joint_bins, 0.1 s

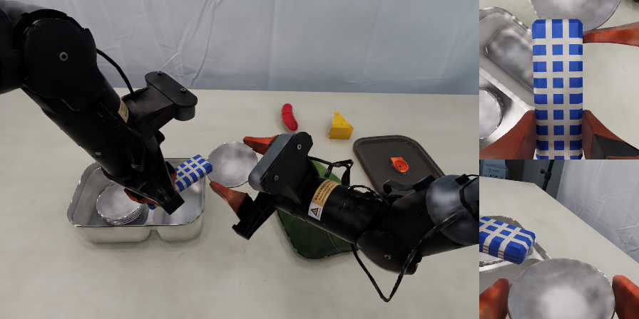R joints 35 104 -30 -19 -59 -9, 318 -5 150, 63 75 -20, 77 -56 30, 77. L joints -36 86 -63 -6 55 17, 261 92 165, 20 -22 -96, -75 -67 0, 33. Camera -7 -6 485, 71 -1 -70, 1 -100 2

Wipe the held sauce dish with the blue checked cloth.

128 128 128 129 128 128 166 128 128 128 128 128 128 52
